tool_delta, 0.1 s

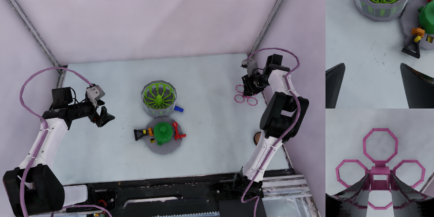R 418 847 573, -24 87 43, 87 0 49, 27. L -250 746 418, 69 50 53, 61 1 -79, 83. Camera 923, -1 87 49, 100 1 0

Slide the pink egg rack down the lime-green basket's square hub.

R546464451501502499489 L500500500500500500501
